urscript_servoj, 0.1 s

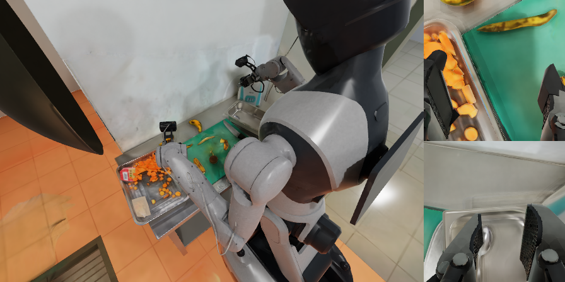R joints -61 -61 79 -114 -58 14 80, 517 -236 218, 69 16 -70, 18 -98 -5, 32. L joints 90 -81 -105 -123 62 -35 -74, 416 269 149, 65 -30 -70, -47 -88 -7, 66. Camera -110 461 859, 49 -39 -78, -62 -79 0
servoj([-1.0699, -1.0582, 1.3855, -1.9938, -1.0199, 0.2395, 1.3877]) # right
rq_move(188) # right
servoj([1.5646, -1.4165, -1.8380, -2.1515, 1.0831, -0.6041, -1.2913]) # left
rq_move(115) # left

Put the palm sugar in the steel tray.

servoj([-1.1190, -1.0123, 1.3625, -1.9960, -0.9516, 0.2585, 1.3713]) # right
rq_move(191) # right
servoj([1.5891, -1.3678, -1.7417, -2.1705, 1.0842, -0.5866, -1.3280]) # left
rq_move(116) # left
